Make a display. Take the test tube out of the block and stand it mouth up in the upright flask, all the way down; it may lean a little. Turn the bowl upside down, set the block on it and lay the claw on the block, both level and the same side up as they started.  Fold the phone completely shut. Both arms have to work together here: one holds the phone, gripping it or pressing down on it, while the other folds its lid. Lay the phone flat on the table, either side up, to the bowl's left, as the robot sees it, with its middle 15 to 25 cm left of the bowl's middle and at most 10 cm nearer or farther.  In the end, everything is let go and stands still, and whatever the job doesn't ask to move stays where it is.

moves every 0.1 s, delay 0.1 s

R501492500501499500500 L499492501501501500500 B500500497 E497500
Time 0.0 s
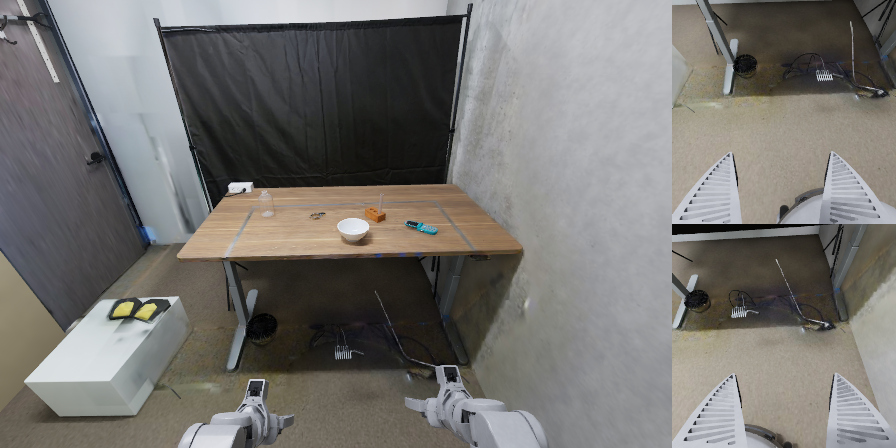C530 R564712355499585553600502498118e555610233 L451717346497587549600503499119e440610229 E500530

R502484501 L499484502502501500500
R505468500504497500500 L497468504504503499500
R507454500506496501500 L497454506506504499500
R511442499507495501500 L493440508507505499500
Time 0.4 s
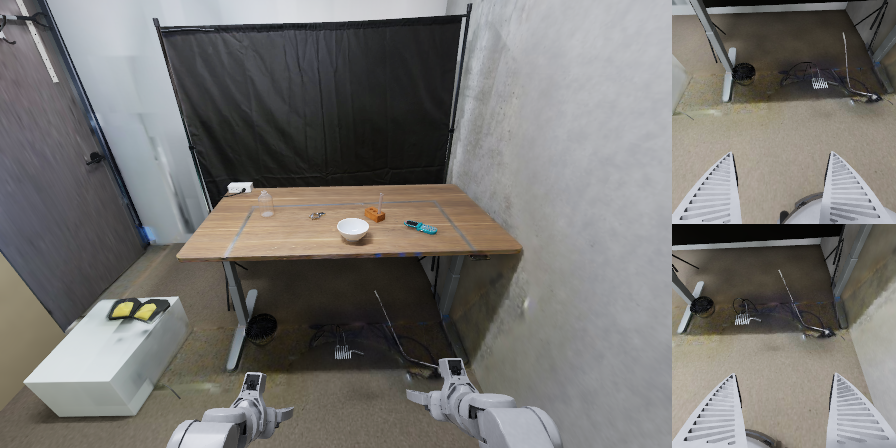C530 R564704357498583556600502501118e556610231 L451710347499586552600503497119e438609227 E500530

R511434499508495500500 L494432508508506498500
R511430500508494500500 L492429509509506499500
R509430500508494500500 L493430508509506499500
R510430501509494500500 L494429508509507499500
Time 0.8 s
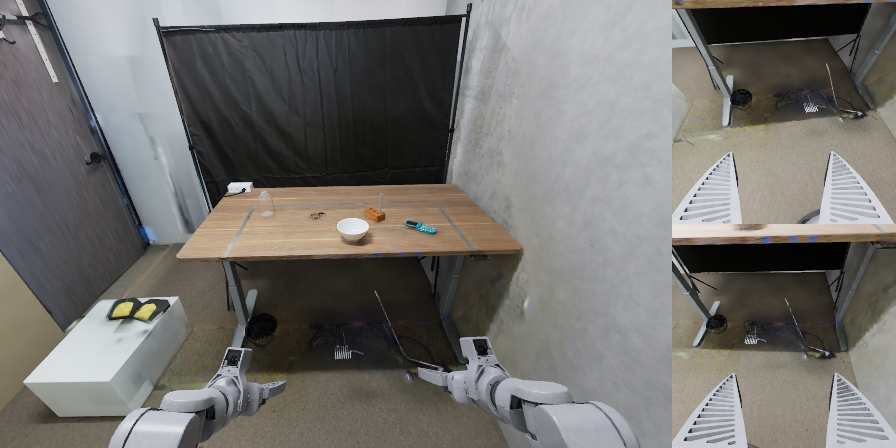C530 R570673358492574566600502509118e565609223 L448679352506578563599501489119e430606220 E500530

R509430500508494501500 L494429509509507499500
R509430500508494500500 L495428510509506499500
R508429502509493500500 L496427511509506498500
R507438501508494500500 L496428511509507498500
